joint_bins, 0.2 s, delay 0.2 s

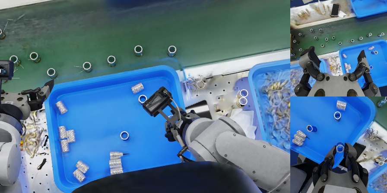R joints -67 -48 39 -121 -57 23 68, 335 -94 82, 38 27 -88, 58 -81 1, 24. L joints 89 -83 -93 -127 78 -6 -65, 452 244 223, 80 -11 -59, -15 -99 -1, 121. Camera 185 -2 1039, 23 -3 -97, -13 -99 0

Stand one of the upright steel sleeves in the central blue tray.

128 120 122 136 123 130 126 0 128 128 128 128 128 128 128 255
